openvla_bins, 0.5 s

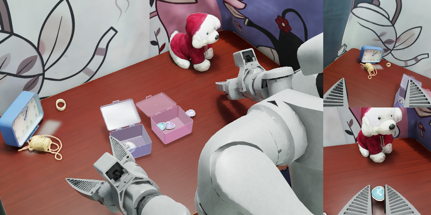R 187 -71 1473, -28 -5 96, 94 -24 26, 25. L -154 120 1084, -54 -26 80, 69 -68 25, 119. Base. Camera 1004, 0 -74 -68

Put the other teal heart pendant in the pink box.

85 146 93 131 116 120 0 128 128 128 128 128 128 253 128 128 128
